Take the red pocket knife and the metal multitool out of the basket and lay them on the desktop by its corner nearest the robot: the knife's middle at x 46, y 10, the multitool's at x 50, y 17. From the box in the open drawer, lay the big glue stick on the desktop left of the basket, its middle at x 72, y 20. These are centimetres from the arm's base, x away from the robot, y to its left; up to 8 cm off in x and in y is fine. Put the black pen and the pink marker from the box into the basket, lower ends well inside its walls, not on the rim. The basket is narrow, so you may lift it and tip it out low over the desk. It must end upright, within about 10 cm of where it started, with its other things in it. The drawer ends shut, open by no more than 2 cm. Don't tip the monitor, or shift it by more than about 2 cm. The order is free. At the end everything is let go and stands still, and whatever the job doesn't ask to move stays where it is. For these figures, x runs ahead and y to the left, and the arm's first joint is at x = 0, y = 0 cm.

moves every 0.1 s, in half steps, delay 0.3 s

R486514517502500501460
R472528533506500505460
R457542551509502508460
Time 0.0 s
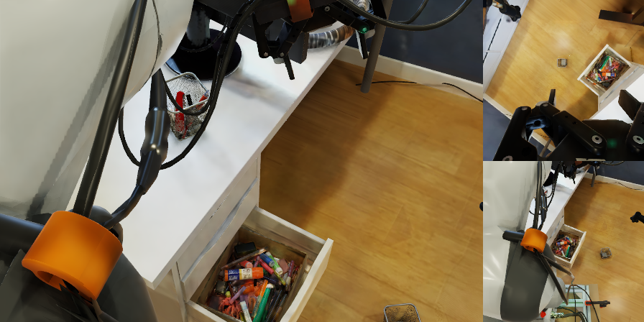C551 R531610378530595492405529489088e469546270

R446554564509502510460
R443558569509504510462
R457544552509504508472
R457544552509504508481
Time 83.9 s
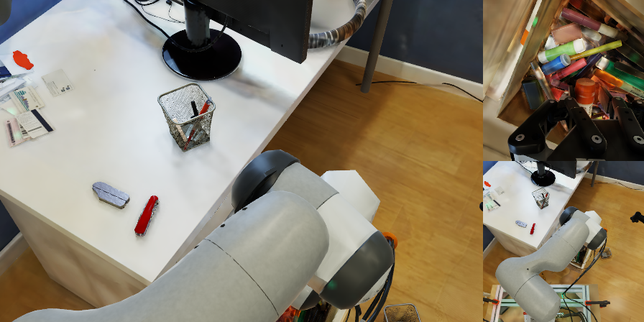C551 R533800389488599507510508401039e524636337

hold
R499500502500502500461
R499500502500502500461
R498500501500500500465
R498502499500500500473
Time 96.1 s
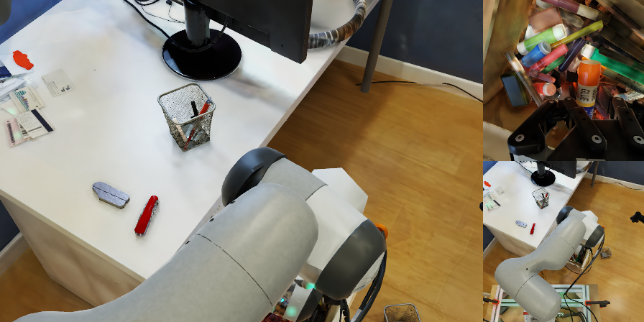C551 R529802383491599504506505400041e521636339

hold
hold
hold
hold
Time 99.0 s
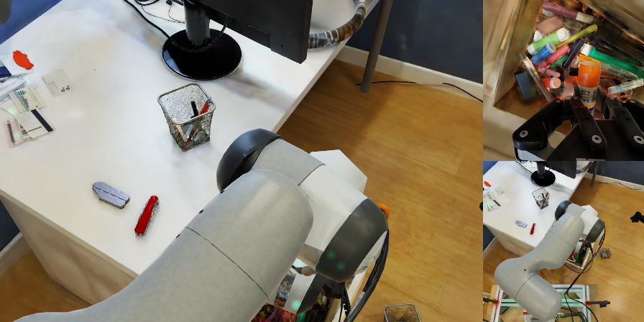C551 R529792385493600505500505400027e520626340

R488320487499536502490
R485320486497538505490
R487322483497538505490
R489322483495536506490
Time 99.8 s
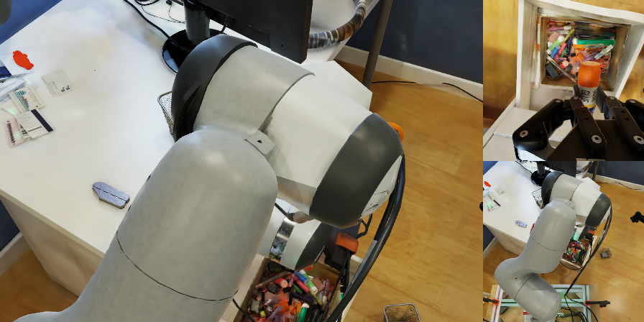C551 R530748385496600509466507406027e512585332

R454334505497540503490
R429344515499538502490
R415382521499530502490
R407416526498522501490
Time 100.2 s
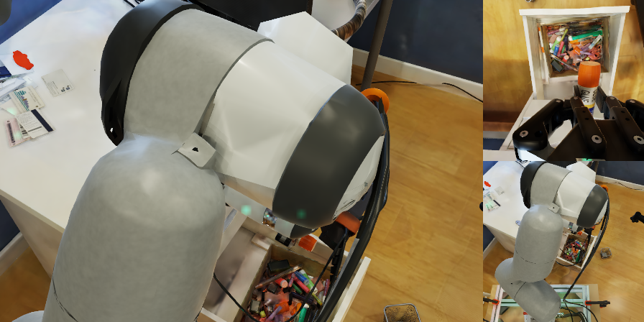C551 R529724385497600509447506415027e502567320

R408442527498516501490
R434462524496510501490
R437474527496508501490
R434480532498508501490
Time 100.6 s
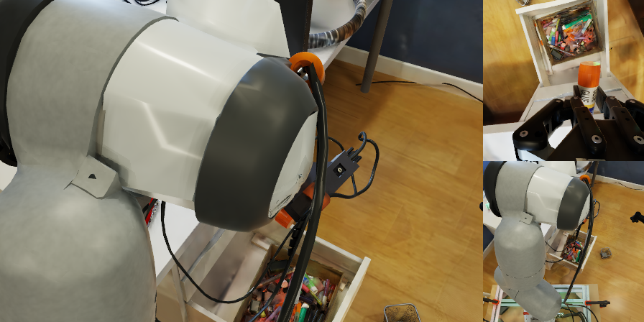C551 R516705388498599510432506427027e487555310

R426482539498508501490
R438484535
R436482538498504499490
R435482540499504498490
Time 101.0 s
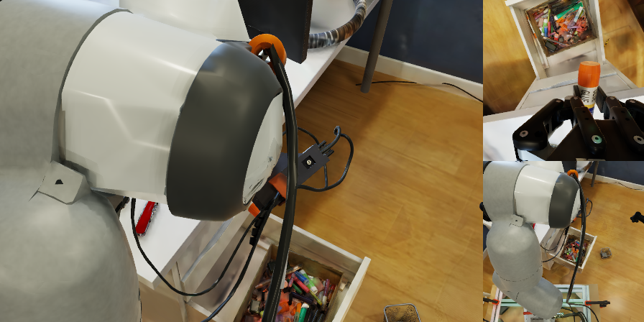C551 R504702391498600509428505431027e482554309

R428482545499504498490
R442482542
R438482546499504496490
R436482550499506496490
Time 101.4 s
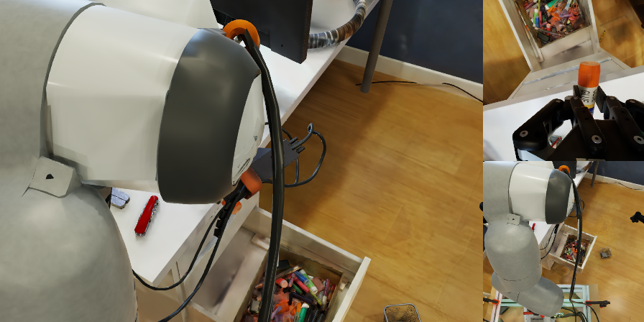C551 R492702394497600509425504434027e479554310

R426484553499506496490
R441486547
R440488549498504499490
R438492552498504499490
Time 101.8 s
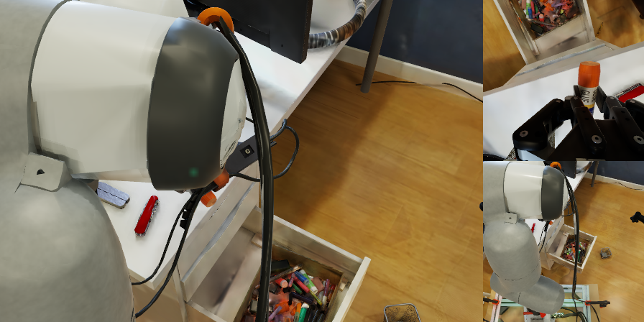C551 R481701398498599510422505437027e476554311

R427494557496506499490
R440496551
R435498555496504499490
R434500557497504497490
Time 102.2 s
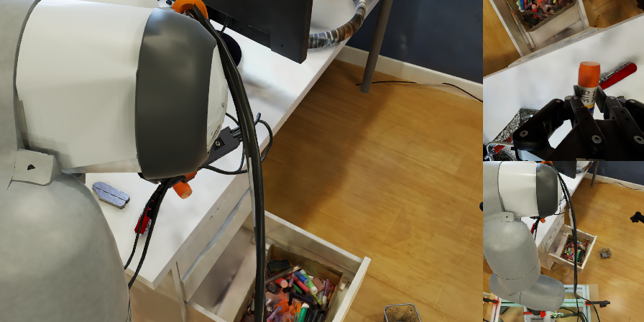C551 R470700402498599511420505441027e473554312

R424500560497506497490
R437500554
R442504563497504497490
R445506575497506497490
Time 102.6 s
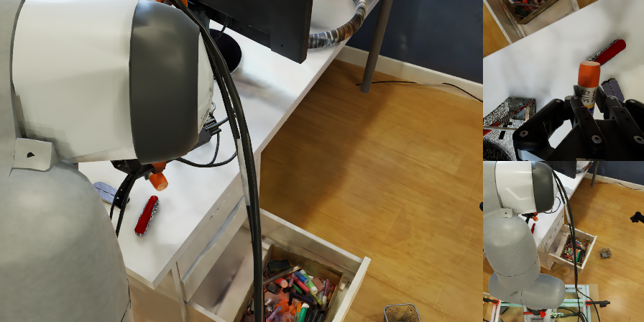C551 R459699406498599510417504444027e471555315

R442510586497508497490
R456512576497506497490
R464518588
R473522598
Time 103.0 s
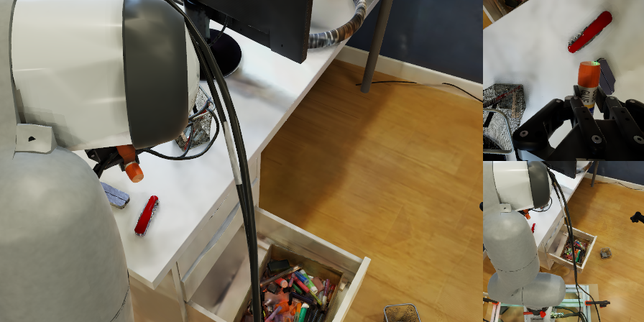C551 R447699411498599510415504447027e468557319

R475526612
R483524597
R491530603
R497532607496498495490
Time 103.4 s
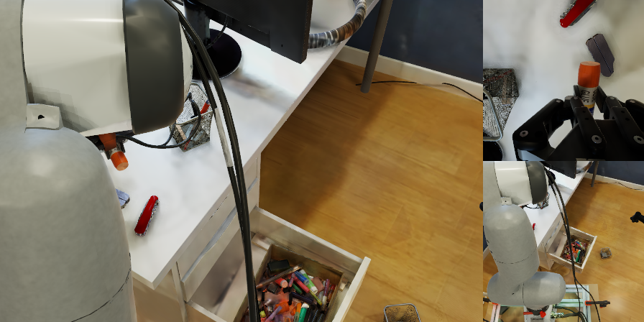C551 R440700419498599510414503449027e466561325

R500534619498498494490
R504530603498498494490
R502534606498498494490
R503536608496498495490
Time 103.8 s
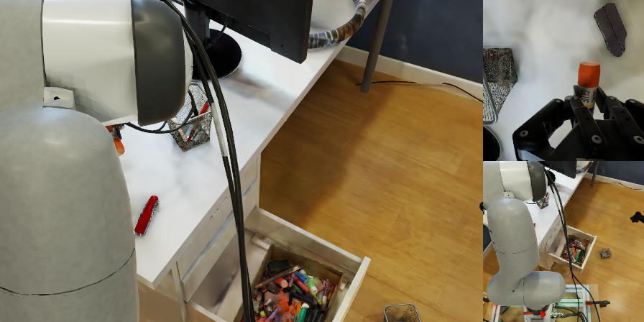C551 R437702428498599510414503449027e466567332

R503538616496498495490
R507532600498496494490
R509538593498496494490
R511538584498494494490
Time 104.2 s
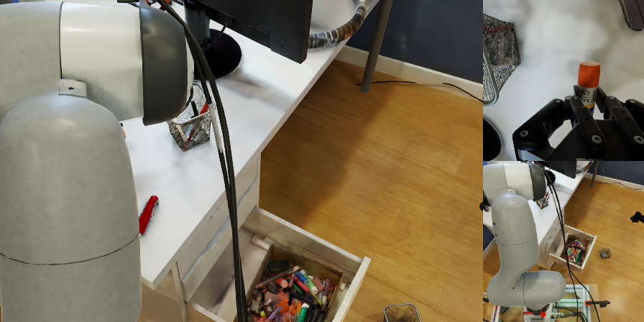C551 R435705442498599510413503450027e465575340

R513538578498494494490
R515530564498494494490
R517532551498494494490
R519534542498494494490
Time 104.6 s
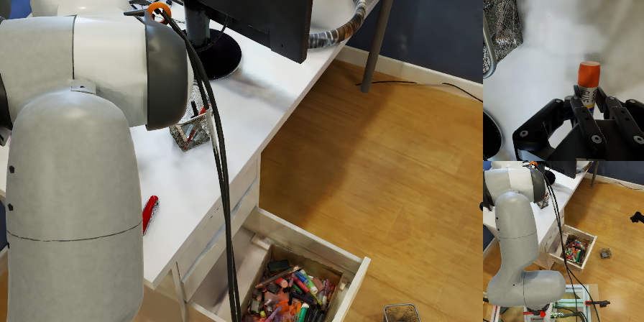C551 R433709451497599510413503451027e464584346

R519534536498496492490
R520530532498496492490
R521528527498496492490
R522528525498496494490
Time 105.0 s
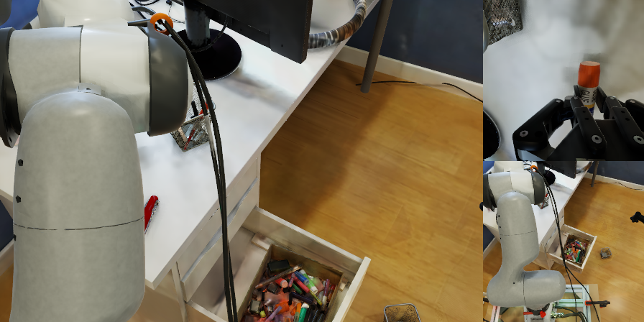C551 R433712456497599510413502451027e463589350

R523528522498496494490
R523530522498496494490
R523524522498496494490
R521520523498494494490
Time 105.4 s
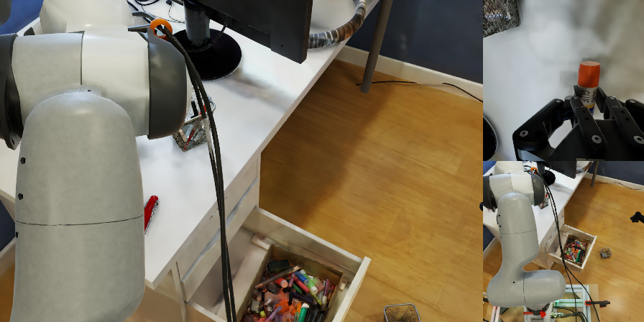C551 R432715457497600510413502451027e462592351

R521514521500494494490
R521512521500494494520
R520512519500494494520
R523512520500496494520
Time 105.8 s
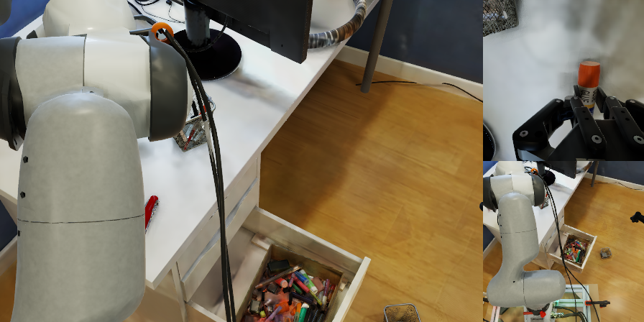C551 R433717457497600509413502451027e462593352

R523512520500496494512
R523512520500496494500
R522512518498496494500
R522512518498496494500
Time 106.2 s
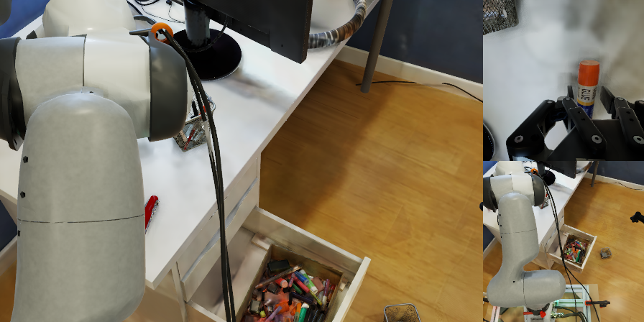C551 R432717457497600509413502450045e462594352

R517510516498496494500
R517508514499496496500
R514506512
R514506512
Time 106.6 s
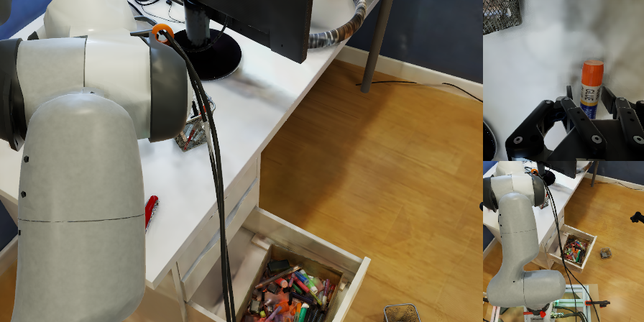C551 R433718458498600509413503450047e462594352

R514506512
R514506512
R514506512
R514506511
R514506511
R511506507
R507504504
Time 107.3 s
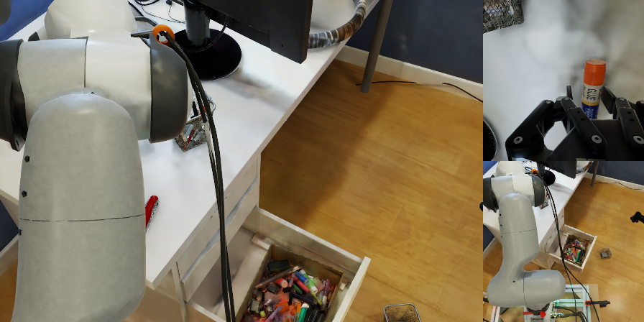C551 R434718459499600509414504450047e462595352

R507502502
R505502503
R505500503
R505502503
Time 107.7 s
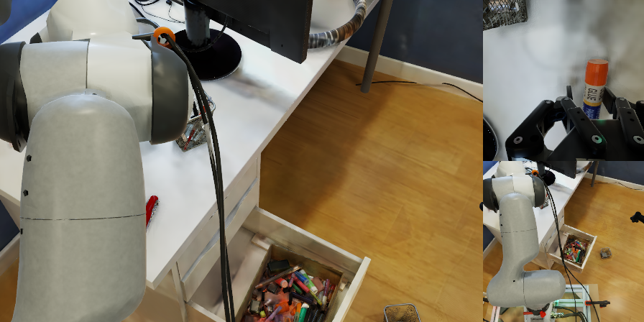C551 R435718460499600509414504449047e462596353

R505502503
R504502501
R506502500
R504500501
R504500501
R504500501
R504500501
R504500501
R504502501
R504502501
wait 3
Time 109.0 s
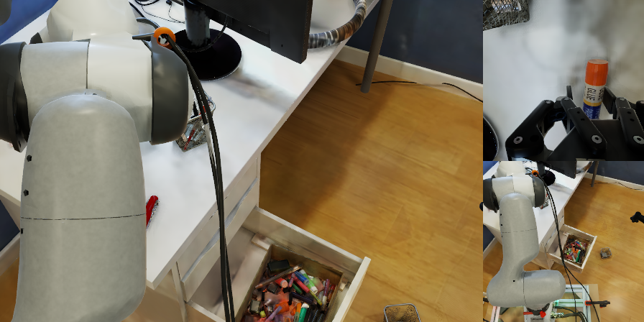C551 R435718460500600509414504449047e462596353

hold
hold
hold
hold
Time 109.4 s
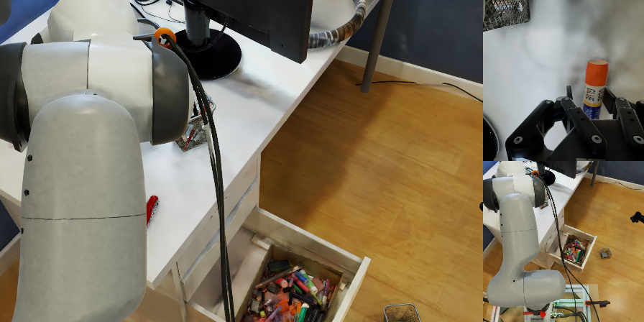C551 R435719460500600509414504449047e463596353

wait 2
R497474497
R498450494
R505438467
R513430438
R517432411
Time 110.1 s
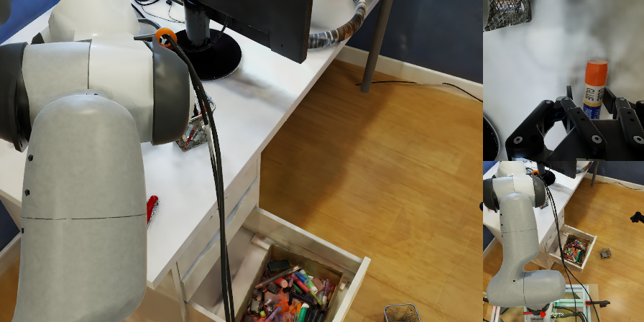C551 R435718460500600509414504449047e463596353

R522438391
R523442380
R522446379
R518458401
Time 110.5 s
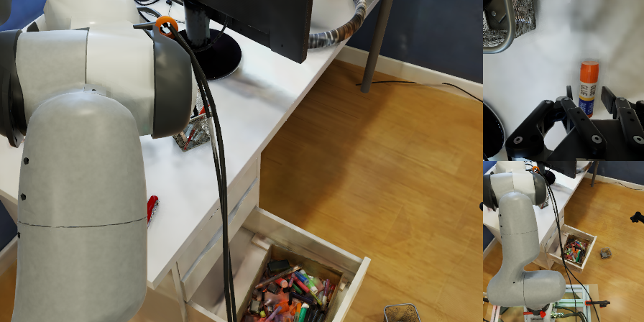C551 R436711456500600508415504448047e464589349

R520458400
R522458398505504503500
R522456391505506503500
R517460409505506503500
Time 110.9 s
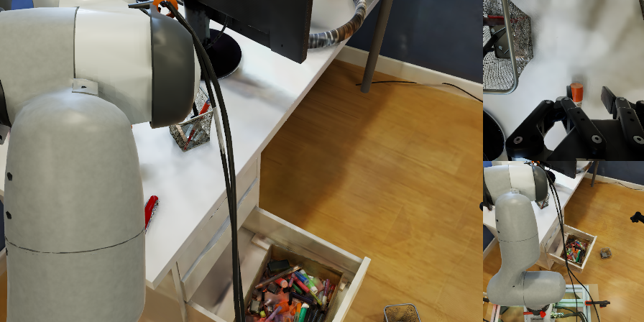C551 R439705444501600507415504447047e466577342

R530460412505506503474
R540462411506506505474
R551462405506506505478
R542468423506504505487
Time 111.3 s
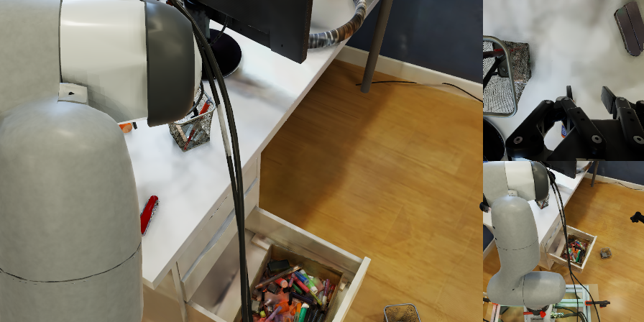C551 R442702432502600507416505446045e467569334

R552472430506504505500
R561476438505502503500
R576478440505502503500
R560480451507502502500
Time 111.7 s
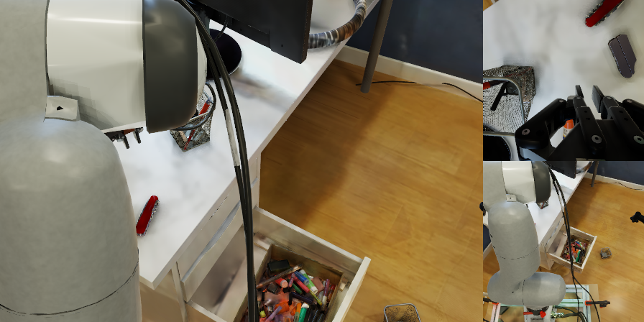C551 R449699423502600507416506447021e469563327

R567482457507502502500
R572486460507500502500
R582488461507500502500
R568488469507502502500
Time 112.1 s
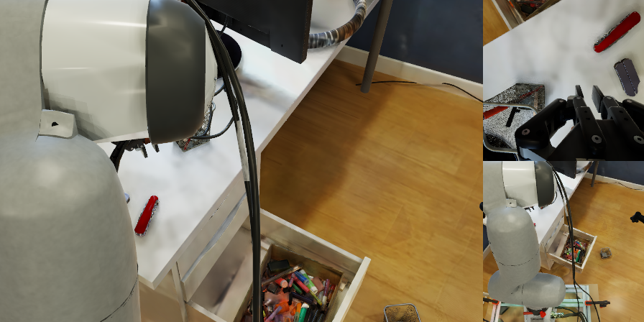C551 R459698417503600506416506446021e471559322

R572488468509502502500
R574488468509502502500
R583488465509502502500
R568486469509502502500
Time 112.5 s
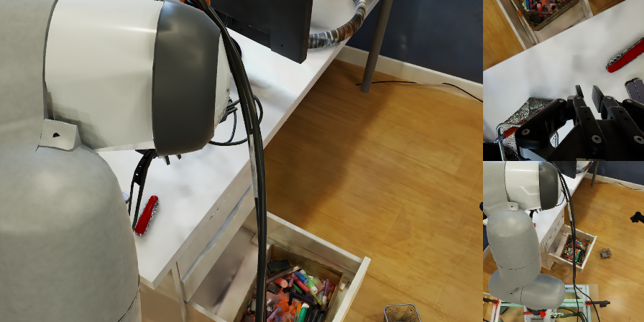C551 R471698413504600506417506444021e474558319

R571486471509502502500
R572486470508502500500
R584488467508502500500
R567486472508502500500
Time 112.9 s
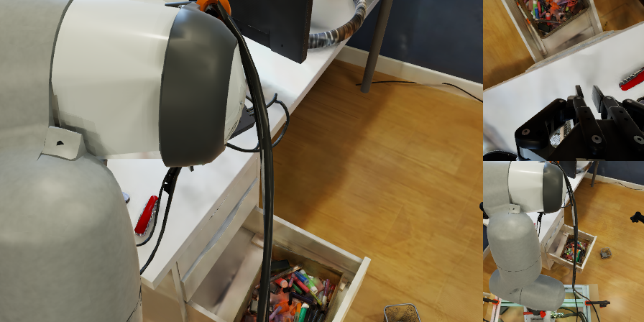C551 R482699410504600506418507443021e477557317

R571488471508502500500
R572486470508502500500
R582488467508500500500
R567486472508502500500
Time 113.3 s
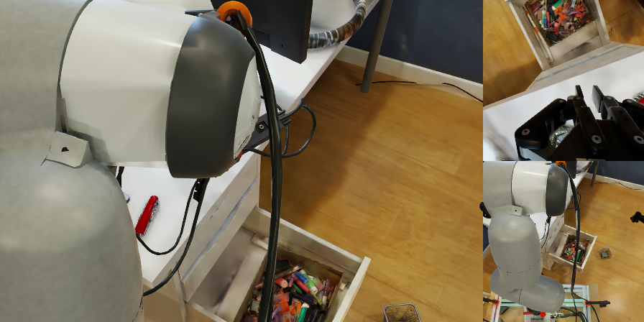C551 R493699407505600506419508442021e479556316

R569488473508502500500
R571488473508502500500
R581490470510502499500
R565490474510502499500
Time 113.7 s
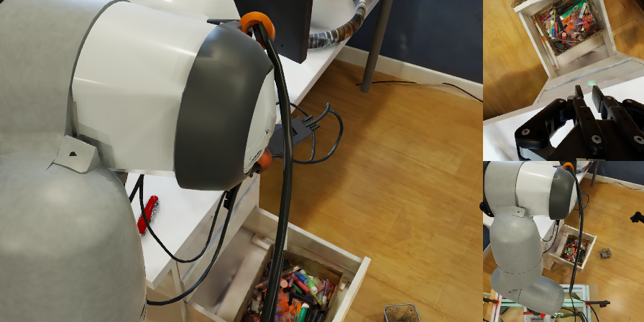C551 R505700403506600506420509441021e482556315

R568498476508502500500
R570506475508502500500
R578512475508500500500
R565514481508502500500
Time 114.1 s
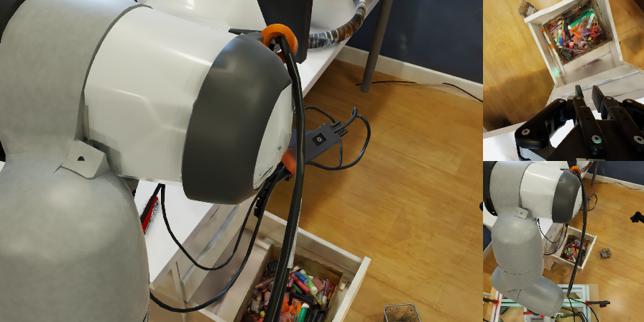C551 R516700400507600506420510440021e485556314

R562528484508502500500
R561542488510502499500
R568552490510500497500
R559544495508500498500
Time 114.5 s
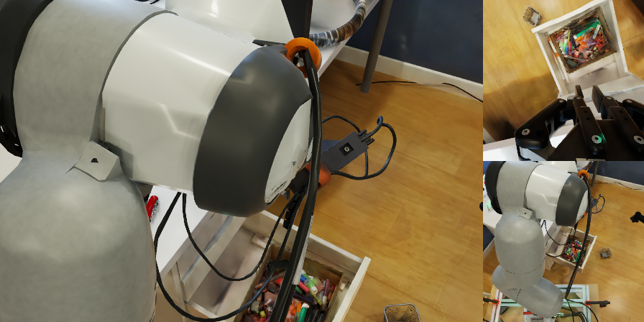C551 R527702395508599506422510439021e488557314

R553556497508500498500
R546566501507500496500
R546578501507500496500
R538564501507502496500
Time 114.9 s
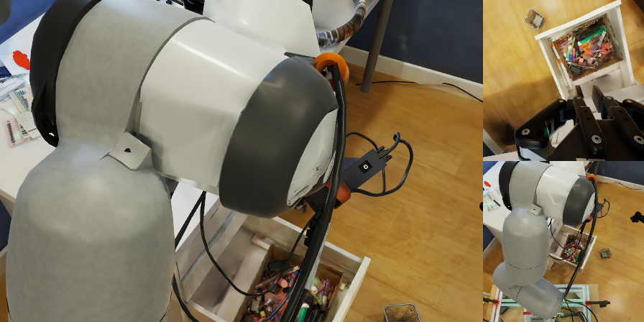C551 R535709392508599507422511438021e493561317

R531570505507502496500
R525576507507500496500
R521586508507500496500
R519570507507500496500
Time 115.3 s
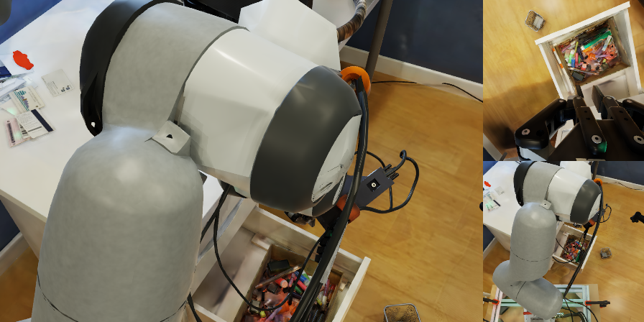C551 R540719391508599508422511438021e499567322

R516574510505502494500
R516576510507502494500
R514584511507502494500
R514568511507502494500
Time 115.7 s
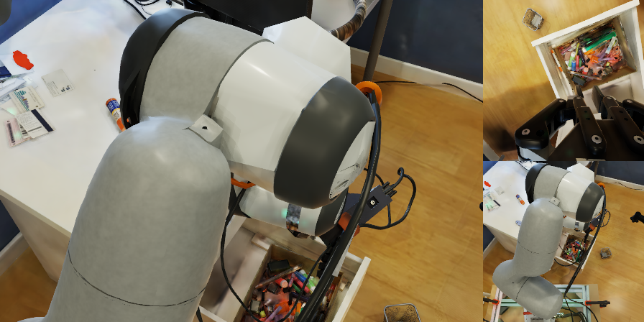C551 R541731391508599508423511437021e504575329

R513574509507504494500
R516576510507504494500
R516584510507504494500
R516568510507504494500
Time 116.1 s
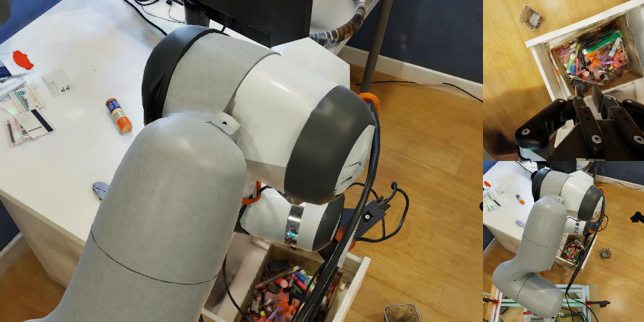C551 R541743391508599508424512436021e506584335

R516572510507504494500
R516576510507504494500
R516584512506504492500
R516568510507504494500
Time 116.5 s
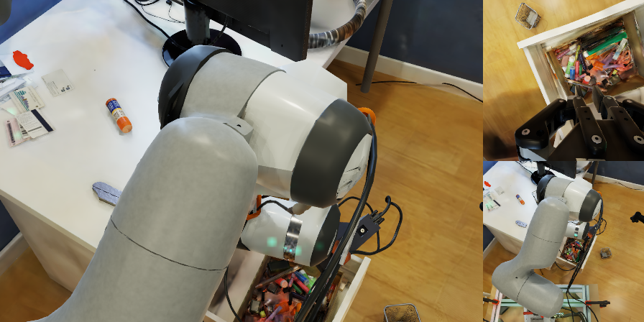C551 R541755391508599508425512435021e508594340

R516574510507504494500
R516578512508504493500
R518582511508504491500
R517568509506504492500
